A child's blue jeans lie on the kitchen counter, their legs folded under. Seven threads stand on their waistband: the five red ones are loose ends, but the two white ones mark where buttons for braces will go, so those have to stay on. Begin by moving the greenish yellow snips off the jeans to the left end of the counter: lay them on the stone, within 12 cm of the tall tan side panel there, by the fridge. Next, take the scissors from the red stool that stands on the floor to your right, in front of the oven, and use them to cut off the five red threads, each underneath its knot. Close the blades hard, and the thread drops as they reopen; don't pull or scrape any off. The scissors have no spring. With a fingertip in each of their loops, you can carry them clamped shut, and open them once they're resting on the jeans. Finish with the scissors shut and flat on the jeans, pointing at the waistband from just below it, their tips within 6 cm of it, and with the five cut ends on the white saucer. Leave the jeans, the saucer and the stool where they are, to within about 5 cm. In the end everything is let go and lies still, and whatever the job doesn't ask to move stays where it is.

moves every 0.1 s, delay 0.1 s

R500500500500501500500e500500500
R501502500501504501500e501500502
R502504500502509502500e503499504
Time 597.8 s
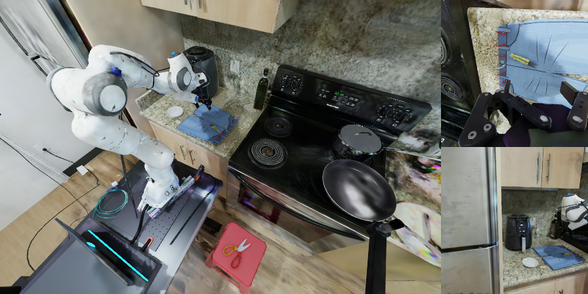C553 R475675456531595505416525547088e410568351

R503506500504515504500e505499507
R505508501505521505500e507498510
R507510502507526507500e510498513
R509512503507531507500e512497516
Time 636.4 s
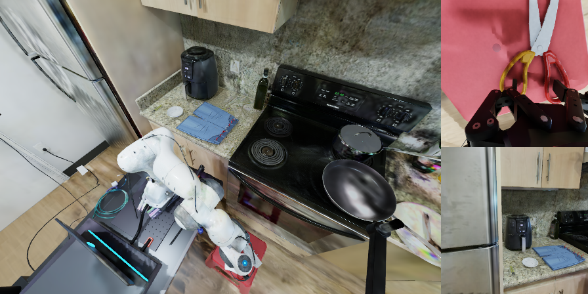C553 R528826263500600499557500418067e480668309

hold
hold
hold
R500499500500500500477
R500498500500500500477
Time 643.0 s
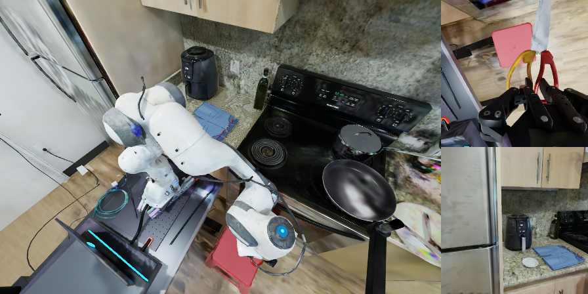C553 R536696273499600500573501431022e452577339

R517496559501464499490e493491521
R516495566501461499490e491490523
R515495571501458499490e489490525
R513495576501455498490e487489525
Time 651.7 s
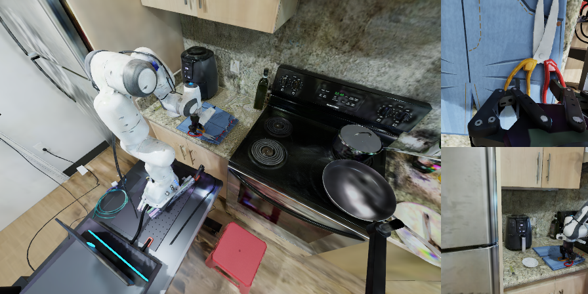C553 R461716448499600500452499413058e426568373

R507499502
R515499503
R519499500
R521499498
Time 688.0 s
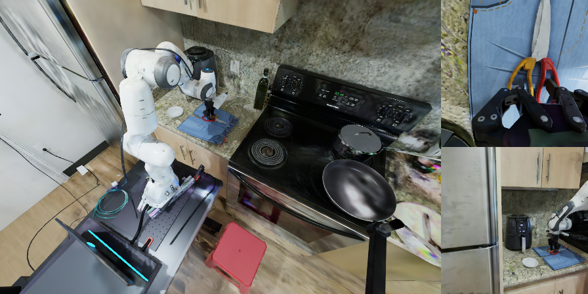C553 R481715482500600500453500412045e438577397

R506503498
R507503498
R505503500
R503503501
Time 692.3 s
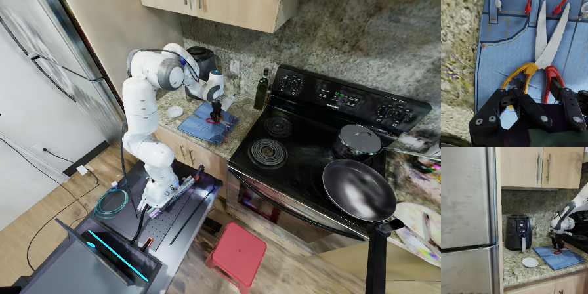C553 R492715478499600500453499412050e442579398

R495496491500500499460
R496497492500501499466
R497497493500501499466
R497497493500501499466
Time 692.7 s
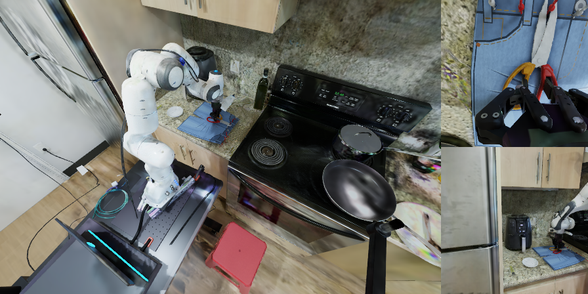C553 R491715477499600499453499412034e442578397

R499498495500501499514
R500499498500501499511
R500500498501501499529
R500499499501501499522
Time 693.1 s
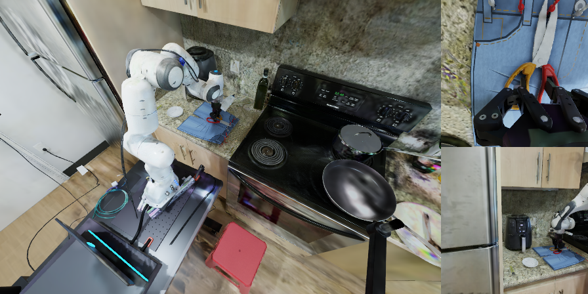C553 R491715477499600499453499412042e442578397

R500499499501501499518
R500499500501500499511
hold
hold
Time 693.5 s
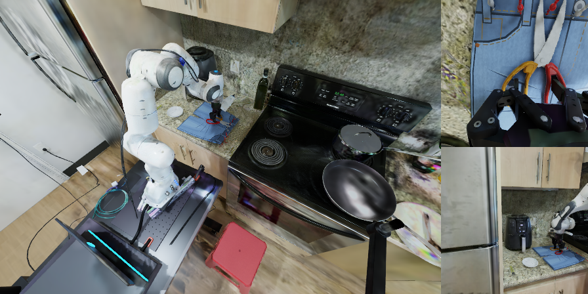C553 R491715477499600499453499412062e442578397

hold
hold
hold
hold
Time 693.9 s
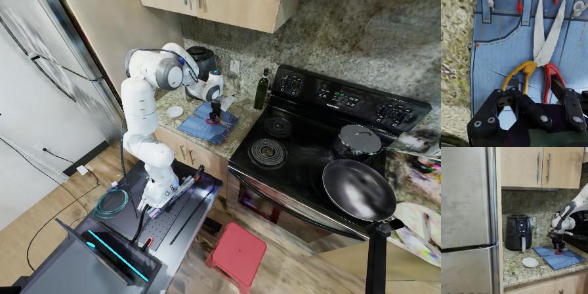C553 R491715476499600500453499412061e441578397

hold
hold
hold
hold
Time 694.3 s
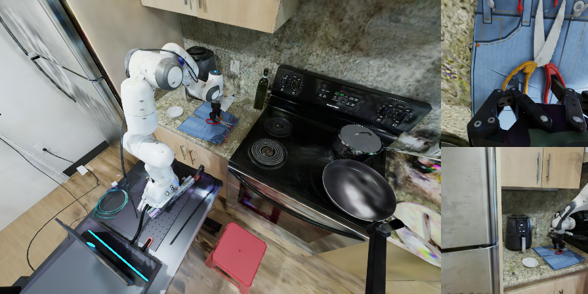C553 R491715477499600500453500412061e441578397

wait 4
R500499500500501500478
R500498500500501500478
R501498500500501500460
R501498500500501500460
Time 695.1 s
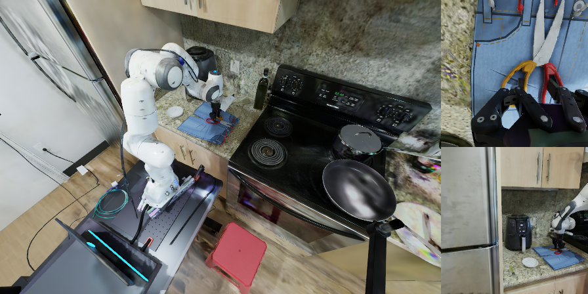C553 R491715477500600500453500412043e441578396

R500499500499500500463
R500499499499500500473
R500499499499500500475
R500499499500501500475
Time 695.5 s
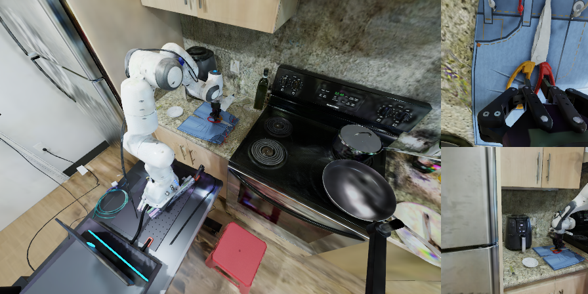C553 R491715477500600500453500412026e441578396

R500499499500501500475
hold
hold
hold
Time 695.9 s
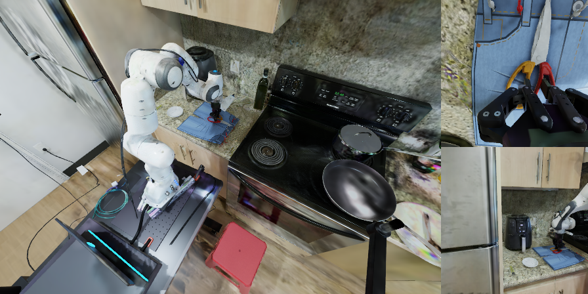C553 R491714477500600500452500412026e441578396

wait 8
R488499508
R477498515
R472497519
R481497523499499500490
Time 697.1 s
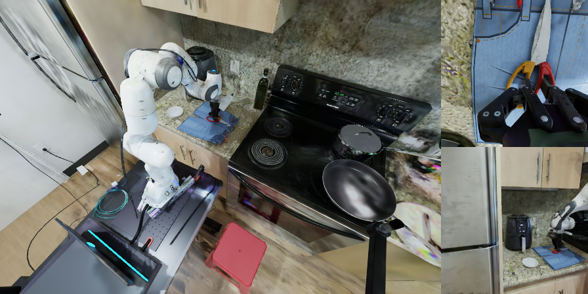C553 R488714478500600500452500412026e440578396

R493498524
R503499523
R508502523499499501490
R509505522
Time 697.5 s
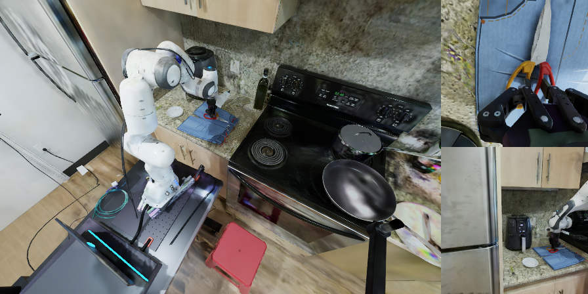C553 R484712483500600501453501412026e439578397

R508508521
R507509520
R506509520
R504509517
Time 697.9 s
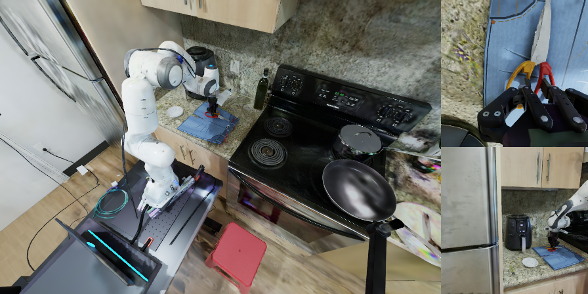C553 R486712486500600501453501412026e440579399

R503508514
R502510511499499501514
R501513510499499501510
R501512509499499501510
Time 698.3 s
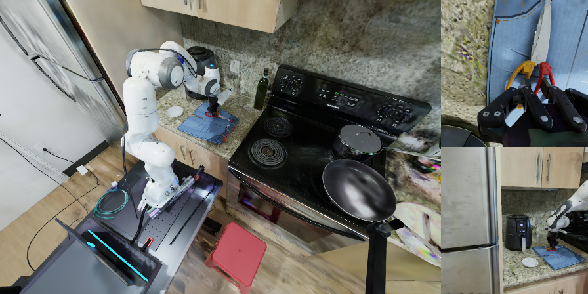C553 R487712488500600500453501412029e441580400

R501511510
R501510510
R501510510
R501510510
R502510510
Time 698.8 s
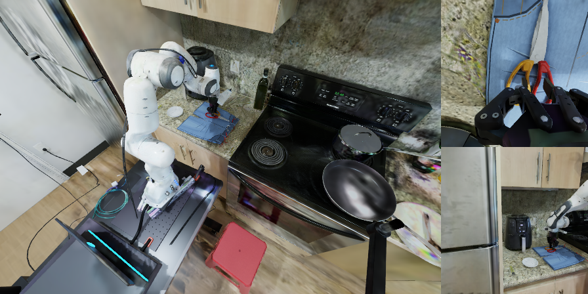C553 R487713488500600500453500412035e441580401

R501509508
R501507506
R500503504
hold
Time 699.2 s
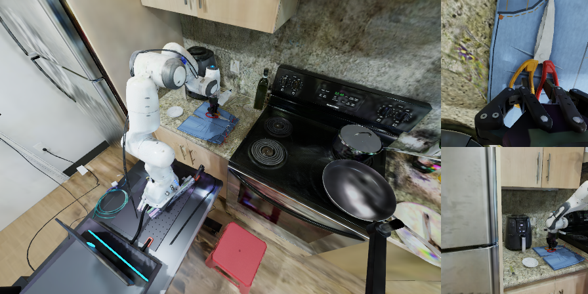C553 R487715490500600500453500412035e442582403

hold
R499498498
R499498498
R499499498
R499498498
R500498498
R500498498
R500498498
R500498499
R500499499
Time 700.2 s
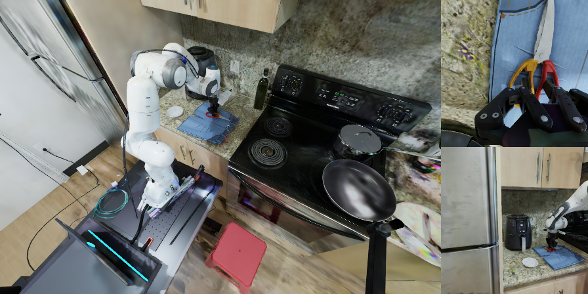C553 R487715491500600499453499412035e442582404

hold
R499499499500500500522
R499499499500500500522
R499499499500500500520
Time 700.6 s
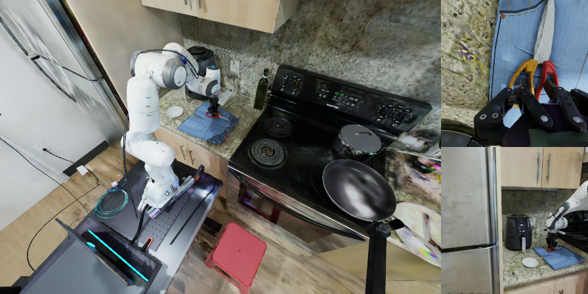C553 R487715491499600500453499412043e442582404

R499500499500500500510
hold
hold
hold
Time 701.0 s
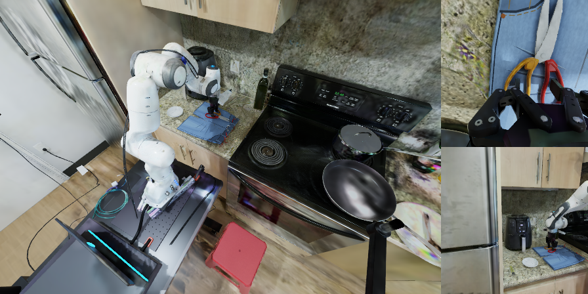C553 R487715491499600500453499412058e442582404

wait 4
R506501498
R513501498
R518501496
R520500494
R519500495
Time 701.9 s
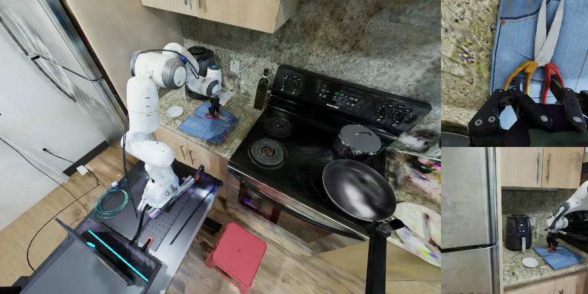C553 R490715489500600499453499412058e443582404

R515500497
R512500499
R511500500
R512500499
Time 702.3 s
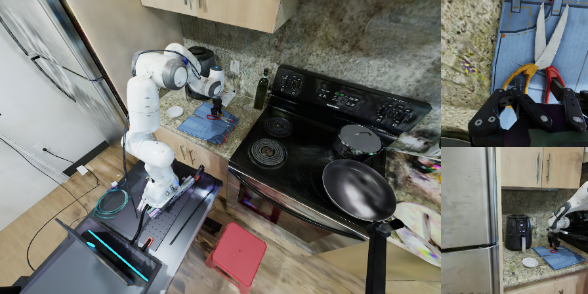C553 R493715487500600499453499412058e444582403

R513500499
R514500498
R513500499
R510501501
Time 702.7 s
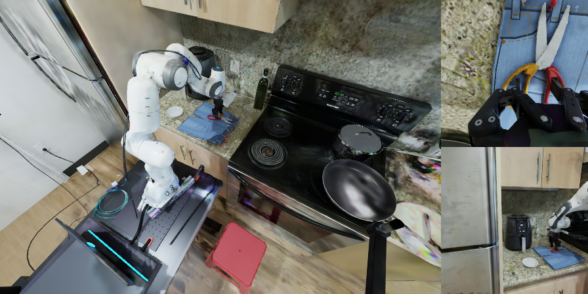C553 R495715486500600500453499412058e444582403

R507501502
R506501503
R505501503
R505501503
R505501504
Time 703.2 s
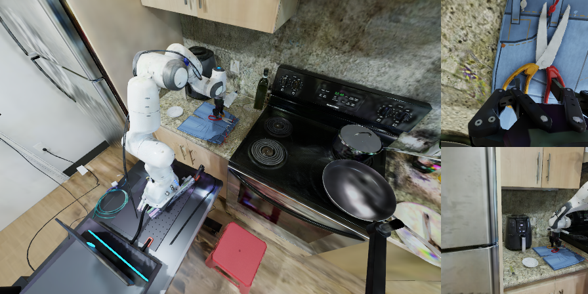C553 R496715486500600500453499412058e444582403

R504501504
R502502504
R500503504
R499503503
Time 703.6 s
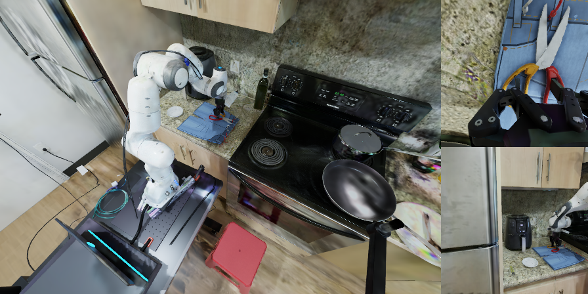C553 R498715486500600500453499412058e445582403

R499502503
hold
hold
hold
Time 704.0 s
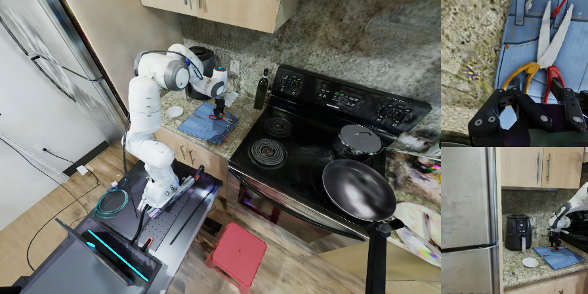C553 R497715487499600500454499411058e445583403

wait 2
R499499496
R498498494
R496497491500500500460
R494497489500500500460
R494497489500500500460
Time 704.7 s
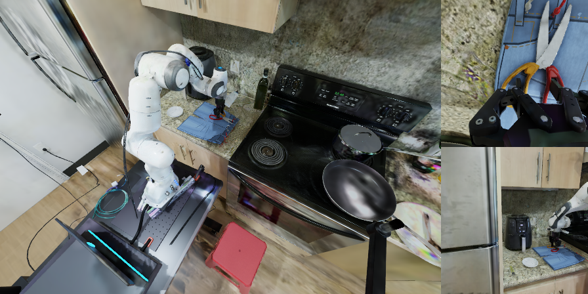C553 R498715486499600499453499411050e445583403

R494498490500500499460
R495499491500500499465
R496499491500500499466
R495499491500500499466
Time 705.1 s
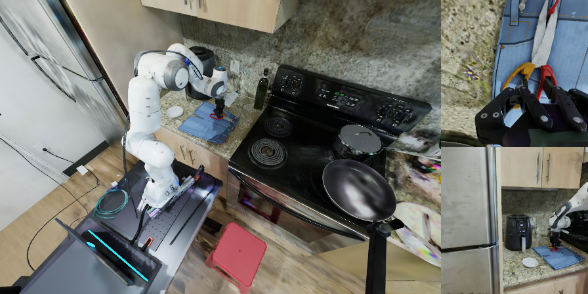C553 R497715486499600499453499411034e445583403

R497500493500500499514
R498501496500500499510
R499501497500500499528
R499500498501500499522
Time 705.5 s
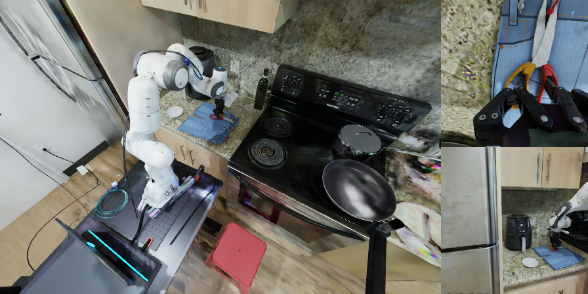C553 R497715485499600499453499412043e445582403

R500499499501500499515
R501498500501500499505
R501498500
R501498500
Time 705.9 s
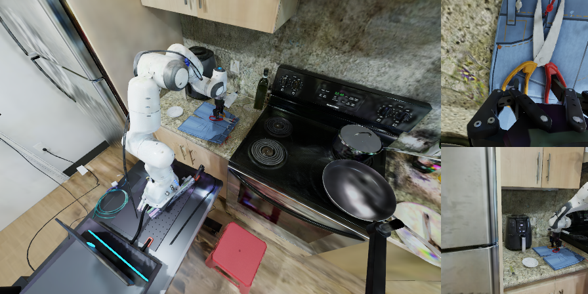C553 R496715485499600499453498412062e445582403

R501498500
R501498500
R500498500
hold
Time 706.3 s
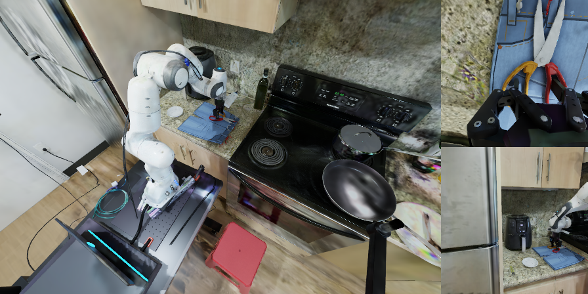C553 R497715485499600500453499412062e445582402

hold
hold
hold
hold
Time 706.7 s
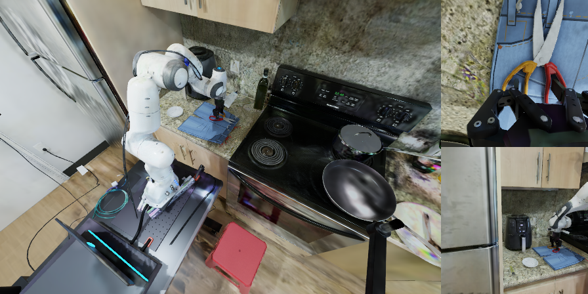C553 R497715485499600500453500412062e445582402

hold
hold
hold
R501499500500500500478
R501498500500500500478
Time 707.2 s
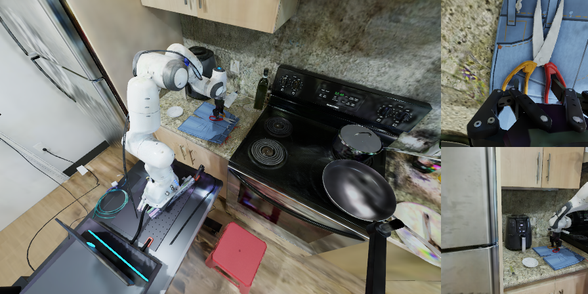C553 R497715485499600500453500412060e445582402

R501498500500500500460
R501498500500500500460
R501499500500500500462
R500499500500500500473
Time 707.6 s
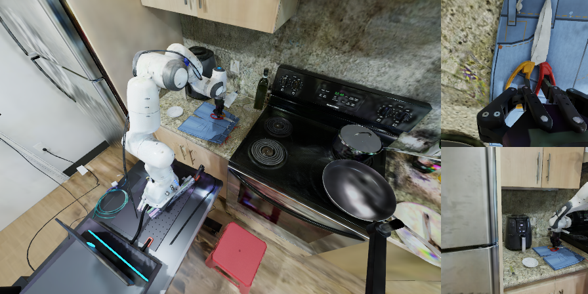C553 R497715485499600500453500412027e445582402

R500499500500500500475
R500499500500500500475
R500499500500500500475
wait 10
R487499507
R474497514
R470497516
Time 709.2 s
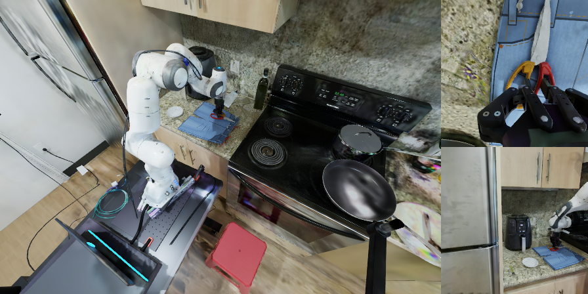C553 R496714486499600500454500411026e444582402

R466497501
R467499483
R472499473
R474498465500501499490
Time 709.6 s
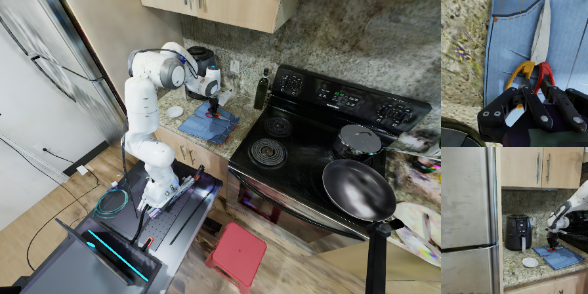C553 R486714487499600500455499411026e441580401

R474497461
R475497461
R481497473
R488497485
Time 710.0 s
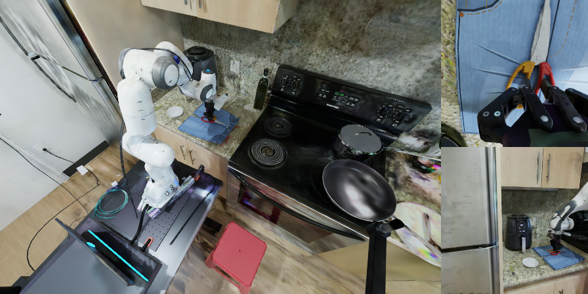C553 R480714476498600499456498410026e438576394

R494497495
R497498500
R499499502501502499514
R499500502501501499506
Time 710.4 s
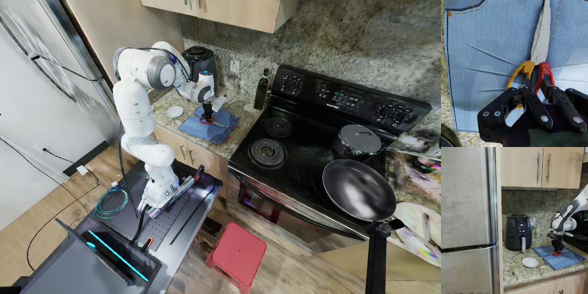C553 R478714473499600499455499411026e436574391

R499500502500501500506
hold
hold
hold
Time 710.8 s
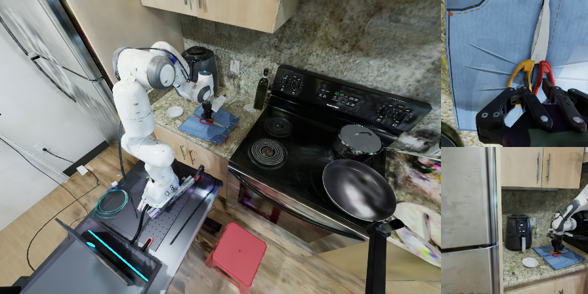C553 R477713473500600500454500411031e436574391

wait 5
R497498502
R494495503
R497478502
R500461500
R514457492
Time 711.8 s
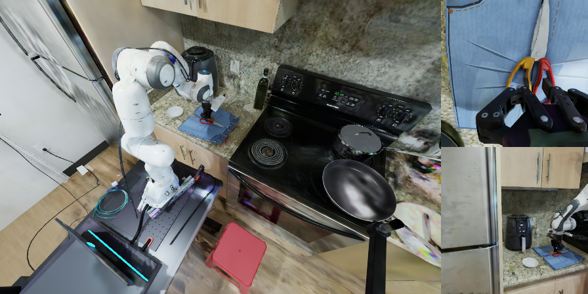C553 R476712474499600500454499411031e435574390

R527460485500501500500
R533471480
R539481476500500500491
R541487475499499500491
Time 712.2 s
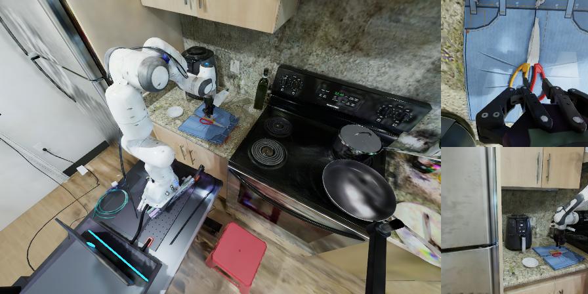C553 R483701471500600500452500412030e433571383

R539490476499499500493
R540490476
R539489478
R537489479500498501500
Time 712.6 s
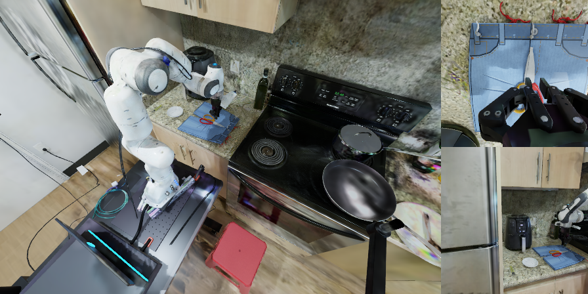C553 R494698464501600500449500414022e434571381

R528490485
R523491487
R519492490500497501500
R518493490500497502500
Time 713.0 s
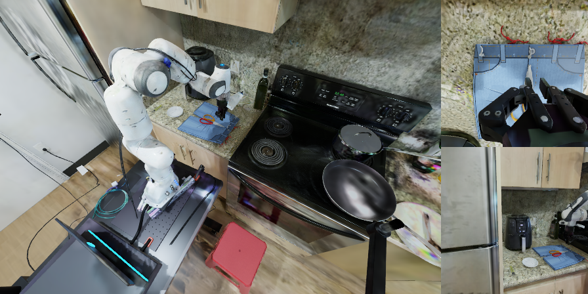C553 R503696459501600500449500414022e435571380

R517493491
R516494492
R514495494
R512496495500498501500
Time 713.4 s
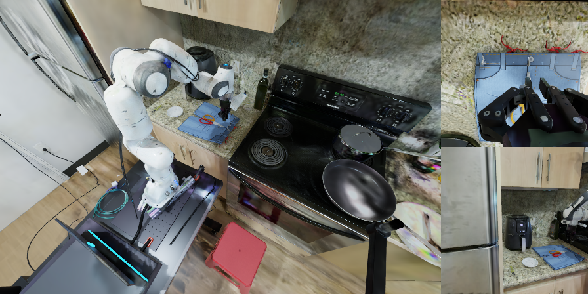C553 R507695456501600500449500414022e436571379

R511496495
R512497495
R511497495500497502500
R509497497500497502500
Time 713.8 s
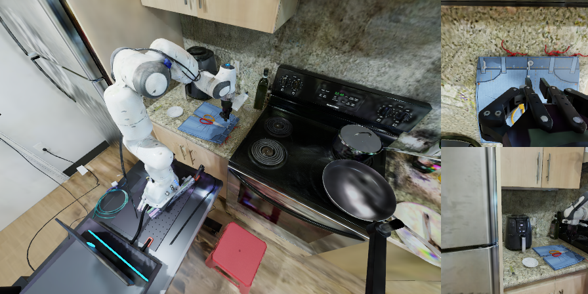C553 R509694455501600500448500415022e436571379

R507498498500497502500
R505499500500497502500
R504499500500497502500
R504499500500497501500
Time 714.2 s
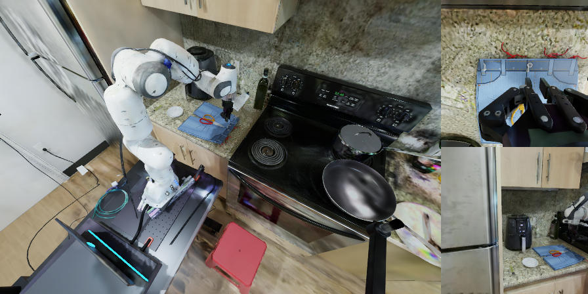C553 R510694454501600500448500415022e436571379

R504500501
R503501501
R502502502
R501502502
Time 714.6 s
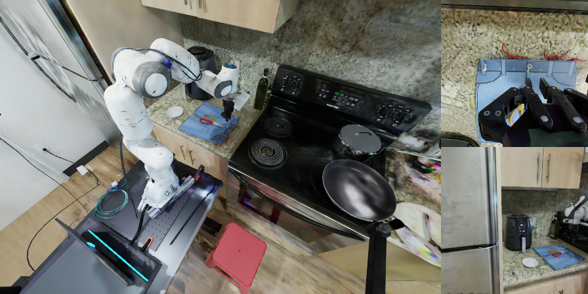C553 R511693454500600500450500413022e437571379

R500502502
hold
hold
hold
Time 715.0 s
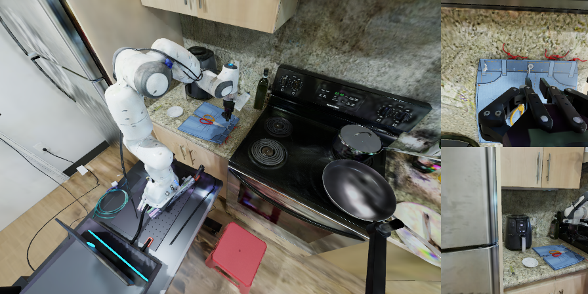C553 R511694454500600500450500413022e437571379

hold
hold
R506507490502500504480
R513516480505500508480
R515517478504500508483
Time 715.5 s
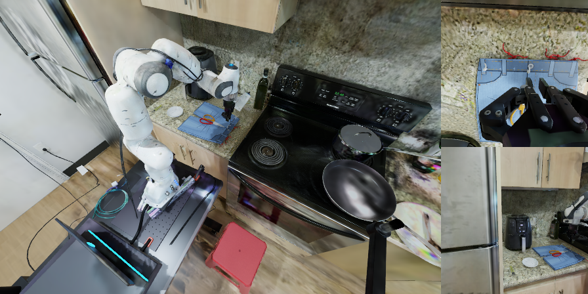C553 R512694453498600501450500413014e438571380

R518524473505500509494
R517528475505500509500
R514526480505500508500
R509529487502500505500
